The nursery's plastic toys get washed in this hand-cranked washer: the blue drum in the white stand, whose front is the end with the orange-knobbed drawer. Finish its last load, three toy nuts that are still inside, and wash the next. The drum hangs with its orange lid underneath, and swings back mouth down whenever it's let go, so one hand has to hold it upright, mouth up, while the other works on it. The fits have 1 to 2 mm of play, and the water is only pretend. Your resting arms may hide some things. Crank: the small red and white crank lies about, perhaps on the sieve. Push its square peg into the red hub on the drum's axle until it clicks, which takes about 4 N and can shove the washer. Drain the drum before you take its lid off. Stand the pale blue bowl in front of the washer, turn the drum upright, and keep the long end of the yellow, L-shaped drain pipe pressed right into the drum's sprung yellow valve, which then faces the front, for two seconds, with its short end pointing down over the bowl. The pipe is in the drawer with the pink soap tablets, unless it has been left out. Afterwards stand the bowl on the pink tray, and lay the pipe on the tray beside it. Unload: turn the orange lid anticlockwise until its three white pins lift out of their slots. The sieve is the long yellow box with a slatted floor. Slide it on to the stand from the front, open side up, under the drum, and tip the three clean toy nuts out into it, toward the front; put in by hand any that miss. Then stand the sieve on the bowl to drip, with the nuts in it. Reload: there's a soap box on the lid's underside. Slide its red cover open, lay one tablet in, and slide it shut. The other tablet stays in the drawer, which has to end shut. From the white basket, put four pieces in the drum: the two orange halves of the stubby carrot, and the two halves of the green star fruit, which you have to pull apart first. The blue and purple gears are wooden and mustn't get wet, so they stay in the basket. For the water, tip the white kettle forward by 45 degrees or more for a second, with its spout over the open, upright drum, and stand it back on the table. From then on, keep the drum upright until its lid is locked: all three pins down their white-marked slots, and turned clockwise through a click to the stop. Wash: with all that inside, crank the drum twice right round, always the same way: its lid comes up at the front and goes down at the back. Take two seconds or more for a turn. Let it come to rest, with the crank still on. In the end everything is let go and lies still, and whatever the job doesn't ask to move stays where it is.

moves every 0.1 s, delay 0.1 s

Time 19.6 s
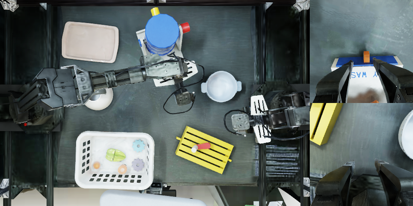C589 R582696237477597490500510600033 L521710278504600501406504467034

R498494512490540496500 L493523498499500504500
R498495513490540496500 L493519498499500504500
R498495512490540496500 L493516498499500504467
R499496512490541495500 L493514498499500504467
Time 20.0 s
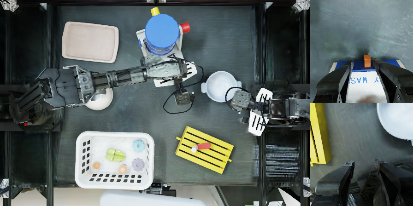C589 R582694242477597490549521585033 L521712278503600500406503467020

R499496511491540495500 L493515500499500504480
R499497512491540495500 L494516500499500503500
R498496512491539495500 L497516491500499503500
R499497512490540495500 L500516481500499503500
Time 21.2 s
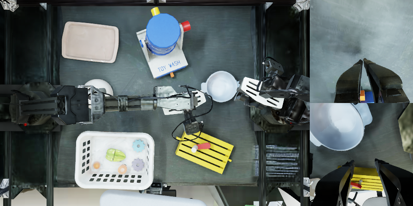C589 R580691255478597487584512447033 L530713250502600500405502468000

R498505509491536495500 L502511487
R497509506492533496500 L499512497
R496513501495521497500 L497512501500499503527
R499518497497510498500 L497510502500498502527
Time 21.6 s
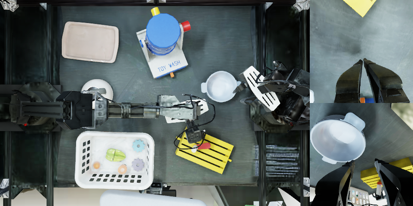C589 R578692258476596487556503417033 L531713246502600499405502469007

R501514496498503498500 L498511503501498502519
R503509496 L497511502
R503505497 L497498503500500502506
R504505496 L498481503500499501505
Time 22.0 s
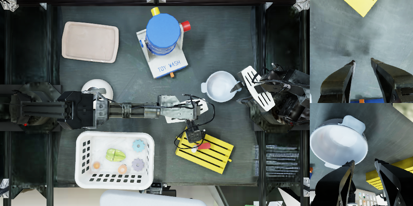C589 R577695258476596487553502415033 L530714247500600500405500468028

R504504496 L495473512500499501506
R504504496 L494467522
R503503497 L490465539
R502502498 L487464552
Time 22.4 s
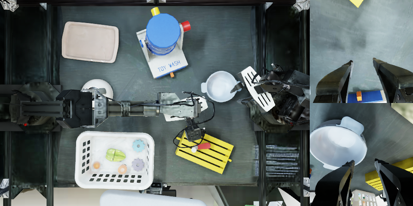C589 R577696257477596487553501415033 L528707252498600500405498468033

L486473547
L488480537
L492488517
L495492504
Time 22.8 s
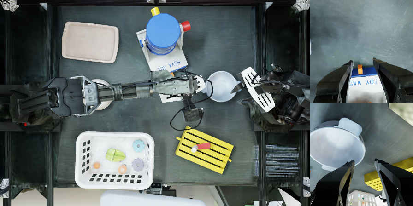C589 R578696257478596486554500416033 L525701266499600499406499466033

L497494500
L498493499
L498494498
L498493499
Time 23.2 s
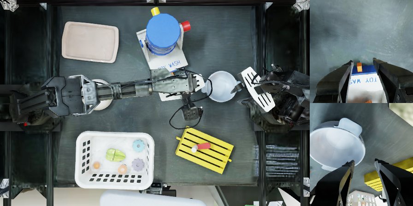C589 R578696257478597486554500416033 L524701266499600499406499466033

L498495500
L499497499
hold
hold
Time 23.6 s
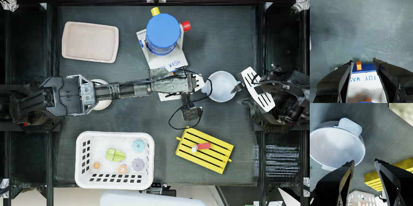C589 R578696257478597486554500416033 L524699266500600500406499467033

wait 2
L499504509
L498508517500499499500
L496512528501498499508
L495513536501496499508
L495517534501497500506
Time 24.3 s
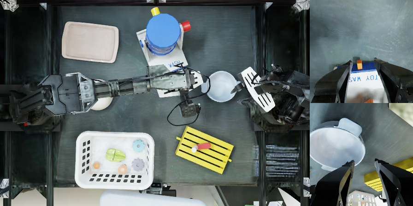C589 R578696257478597486554500416033 L523703271500600500406500467040

L496518527
L498522516500498501500
L498525508
L498529504
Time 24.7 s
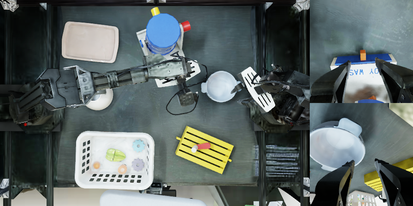C589 R578696257478597486554500416033 L522706278502600500406502465042

L498533504
L498529504
L497524503
L497519503
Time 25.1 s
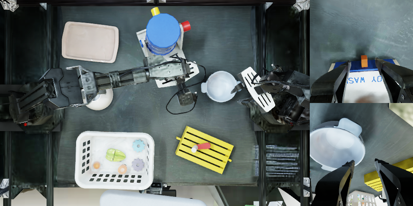C589 R578696257478597486554500416033 L523712278502600500406502465042

L497516503
L497514503
L497512503
L496513504
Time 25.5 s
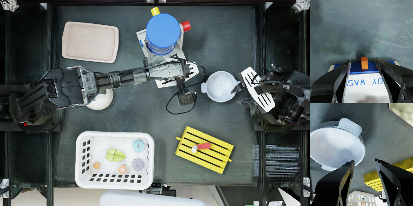C589 R578696257478597486554500416033 L522713278502600500406502465042

L498509503
L499506502
L500503501
hold
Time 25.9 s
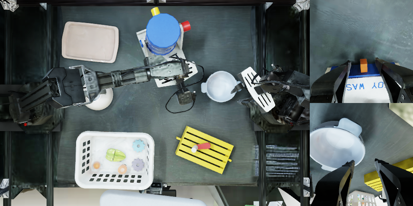C589 R578696257478597486554500416033 L522716279500600500407500464042

hold
hold
L500499500501500499460
L500499500501500499460
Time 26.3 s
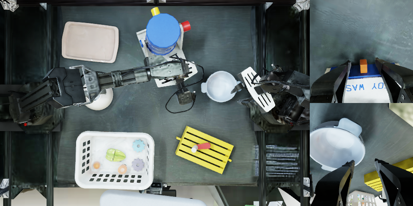C589 R578696257478597486554500416033 L522716279500600500407500464029

L500498499500500500472
L501497499500500500489
L501496500500500500489
L501496499500500499490
L501497499
L501497499
L503498491
L507497483
L511498473
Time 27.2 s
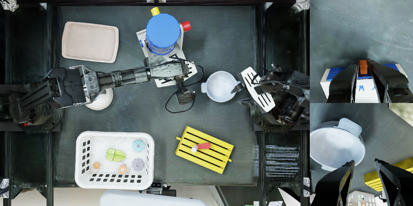C589 R578696257478597486554500416033 L522716278500600500407500464012

L514498465
L516498462
L516498463
L515497464
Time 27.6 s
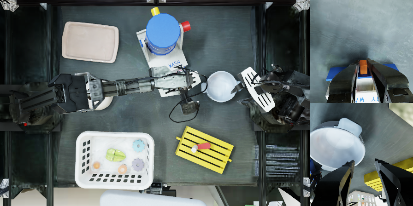C589 R578696257478597486554500416033 L526716267499600500407500463012

L515497465
L515498464
L515497464
L514497469
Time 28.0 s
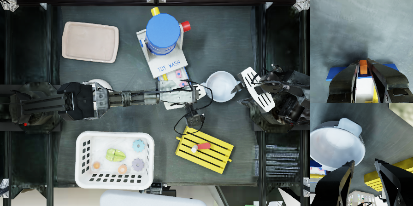C589 R578696257478597486554500416033 L530717256499600500407499463012

L512496474
L509497482
L507497487
L505498492
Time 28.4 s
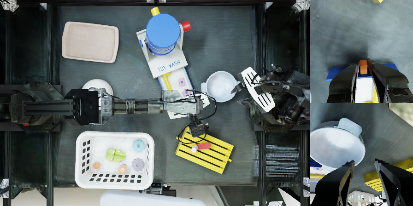C589 R578696257478597486554500416033 L532717250499600500407499463012

L505496495
L504497495
L504498495
L504497496
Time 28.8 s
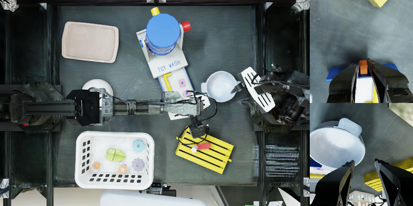C589 R578696257478597486554500416033 L533717250499600500407499463012

L504497495
L503497496
L503497497
L502498499
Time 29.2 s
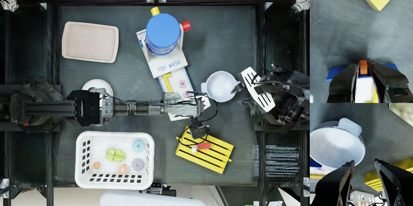C589 R578696257478597486554500416033 L533716249499600500407499463012

L501498499
L502498500
hold
hold
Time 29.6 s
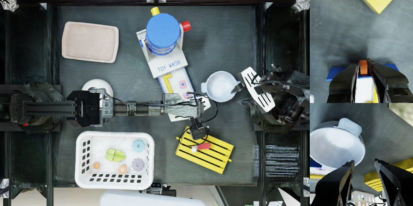C589 R578696257478597486554500416033 L533716249500600500407500464012

hold
L501499502
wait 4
L500499501500500500517
L500500501500500500517
L499501500500500500513
L497502500
L496503500
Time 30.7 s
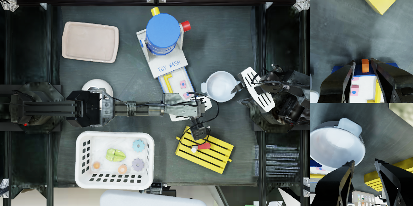C589 R578696257478597486554500416033 L535715249502600500407502464026

L495503500
L496502500
L498491500
L499479501
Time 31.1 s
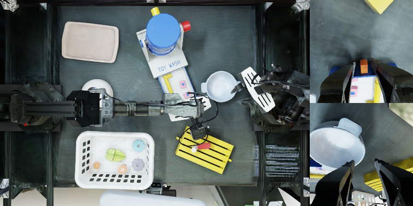C589 R578696257478597486554500416033 L533716249500600500407500464026

L496471505499500500500
L495466509498500498500
L487472524494500497500
L476484538491499497500
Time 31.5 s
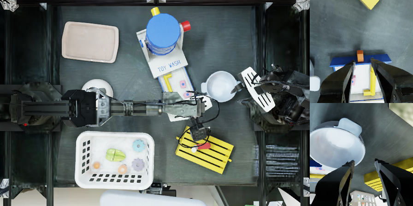C589 R578696257478597486554500416033 L531705250501600498406500466026

L472493546490498497500
L471496547490497497500
L478501533492498498500
L485504519494499499500
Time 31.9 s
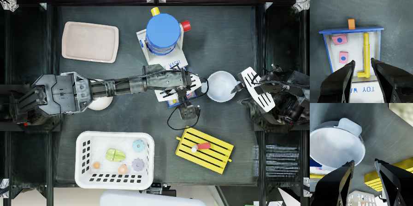C589 R578696257478597486554500416033 L521702266506599487407501463026

L492506506496500500500
L496505500
L499503499
L500503501
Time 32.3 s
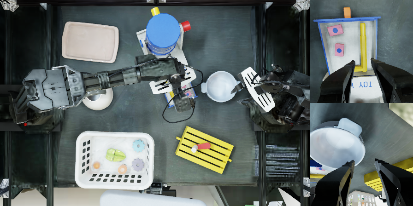C589 R578696257478597486554500416033 L520703267507599484407500463026

L499504500
L499505500
L499504500
L499503501
L500503501
L499504501
L499503501
L500503501
L500503499
L500503500
hold
L500508499
L501513499
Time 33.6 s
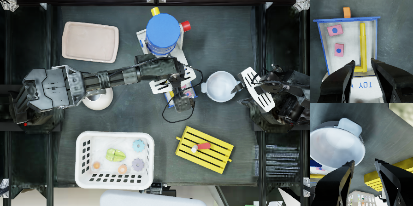C589 R578696257478597486554500416033 L520703267507598484407500463026

L500518498
L500519498
L500518496
L501517495
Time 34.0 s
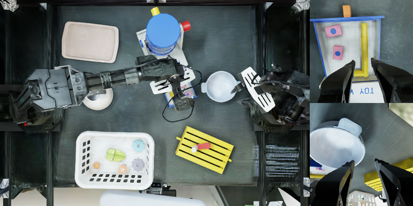C589 R578696257478597486554500416033 L520709267507598484407500463026

L501515495
L500515495
L500512494
L500509494
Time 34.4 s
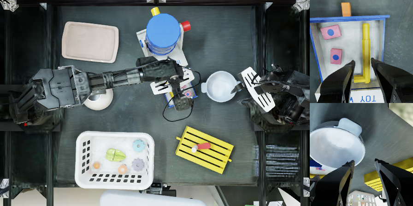C589 R578696257478597486554500416033 L520714267507598484407500462026

L499507494
L499507495
L499506495500501501473
L499507495500501501473
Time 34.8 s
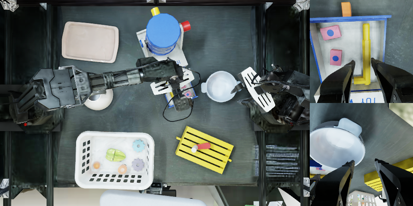C589 R578696257478597486554500416033 L520714267507598484407501462015

L499507495500501501486
L498507496500501501491
L498507496500501501492
L498507496500501501492
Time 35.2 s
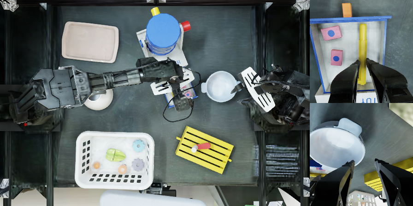C589 R578696257478597486554500416032 L521713267508598483407501462009

L498507496
L498508496
L498507496
L498507496
L498507496
L497508496
L498507496
L498507495
L498507495
L498508495
L498507496
L498507496
L498507496
L498507496
L498508496
L498507496
L498507496
L497508495
L501505495500504502517
L505501496501506502517
L504502495501505502513
L505497495500503500500
L504498496
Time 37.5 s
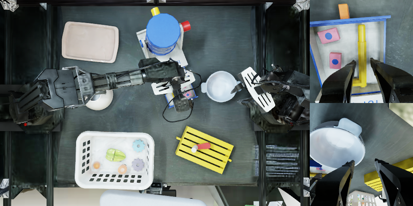C589 R578696257478597486554500416032 L521715266505598483406499467024

L504500497
L504502497
L504502496
L504501496
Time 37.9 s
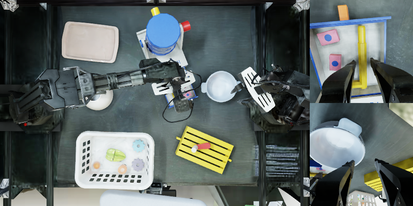C589 R578696257478597486554500416032 L521716266505598483406499467024

L504499497
L502500497
L503498497
L503498496
L502498497
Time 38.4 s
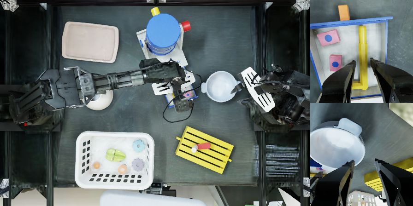C589 R578696257478597486554500416032 L521716266505598483406499467024

L502498497
L502499499
L502499500
hold
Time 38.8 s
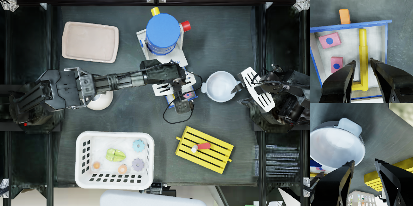C589 R578696257478597486554500416032 L522716265505598483405499468024

hold
hold
hold
R497513498 L499500500500500500476
R494526496 L500501500500500500476
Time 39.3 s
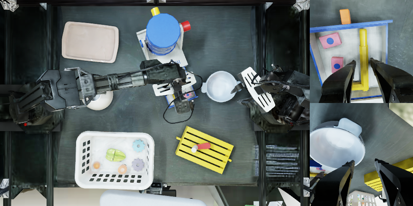C589 R578697257477596487553501415032 L522716265505598483405499468013

R493533495 L500500500500500500488
R493535494 L500500500500500500488
R495525495 L500500500501500500488
R498517496
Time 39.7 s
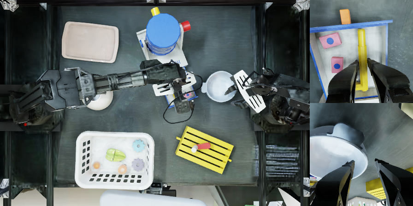C589 R575708256478597486553500415032 L522716265505598483405499468013

R500508497
R501504498
R501502498
R501501499
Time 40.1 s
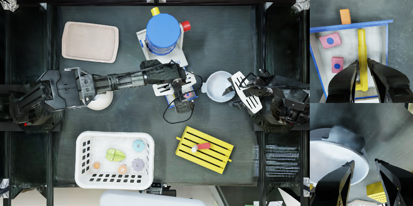C589 R574709256477596487553501415032 L522716265505598483405500468013

R502500499500499500467
R502500499500499500467
R501500499500500500481
hold
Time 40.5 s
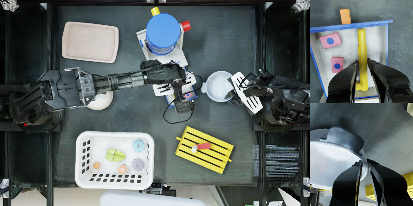C589 R575710255478597486553500415005 L522716265505599484405500468013

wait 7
L499493501
L499484501
L499475501
L501465503
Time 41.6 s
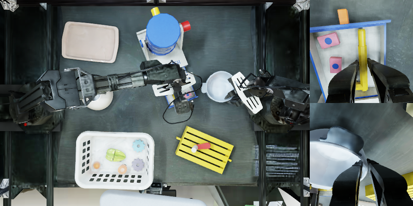C589 R575710255477596486553501415005 L521715265503599483405497468013

L505459500500493497490
L506460500500485497490
L512469490500475497490
L516477482500468497490
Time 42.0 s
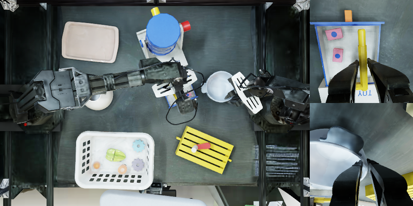C589 R575710255477596487553501415005 L521705265505599484413497451013

L520484472501464497490
L521488471501461497490
L521490472501460496490
L521494474501460497490
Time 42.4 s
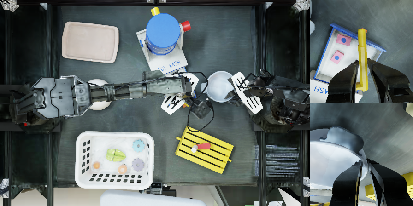C589 R575710255477596487553501415005 L527702255513599490448498415013

L520497476501459498490
L520501475501459498490
L520502474501461498490
L519503474500461499490
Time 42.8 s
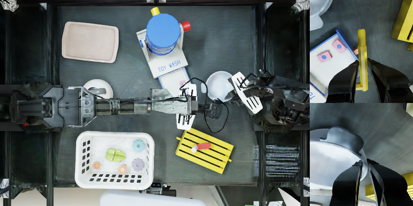C589 R575710255477596487553501415005 L533702245517599499500499400013

L515510481501467499490
L511517488501472499490
L508522496501484499490
L506524501501493499490
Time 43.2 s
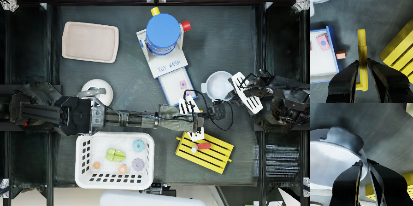C589 R575710255477596487553501415005 L536708238515599505535499406013

L505520503
L502520503
L501513504
L500508504
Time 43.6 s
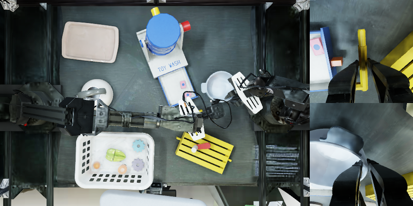C589 R575710255477596487553501415005 L537713239516599505537499407013

L497505513
L493504523
L490500535
L491492542
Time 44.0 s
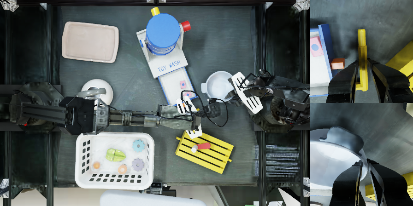C589 R575710255477596487553501415005 L534717242514599505536500407013

L490489545
L489490546
L489490546
L489490545
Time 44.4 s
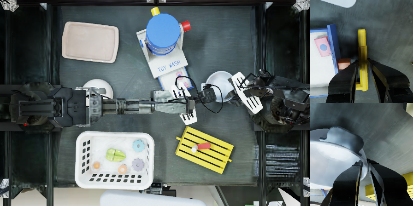C589 R575710255477596487553501415005 L530717255514599505536500407013

L489491544
L488492545
L490492539
L492492534
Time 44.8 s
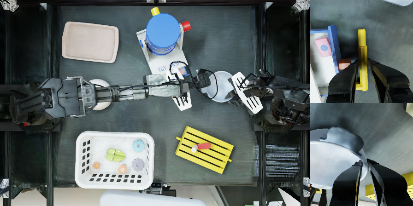C589 R575710255477596487553501415005 L525717267514599505536499407013

L495493525
L497492517
L499493511
L500492509
